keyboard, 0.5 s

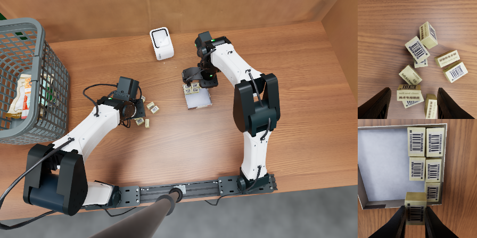R 97 757 409, -5 100 4, -13 -5 99, 19. L -184 750 288, 2 94 34, 98 -8 17, 47. Camera 824, -1 95 32, 100 1 0

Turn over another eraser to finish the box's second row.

R> d2 f4 w2 q1 l2 x6 L> x1
